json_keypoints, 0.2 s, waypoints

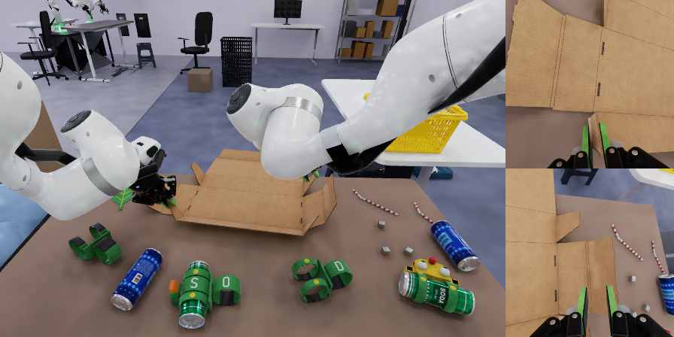R 541 -148 161, 40 -55 -73, -12 -82 55, 27. L 514 248 71, 35 -32 -88, 14 -91 39, 15. Camera -113 2 595, 84 1 -54, 2 -100 1
{"right": {"points": [493.1, -81.9, 249.3, 543.5, -128.7, 148.3, 538.0, -167.3, 174.2]}, "left": {"points": [471.4, 286.9, 176.5, 516.5, 232.4, 77.9, 511.4, 264.6, 64.1]}}

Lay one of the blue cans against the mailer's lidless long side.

{"right": {"points": [470.1, -151.7, 264.5, 518.0, -168.8, 147.5, 511.9, -245.0, 188.2]}, "left": {"points": [484.7, 284.2, 182.4, 520.5, 238.0, 77.1, 517.2, 256.3, 69.9]}}
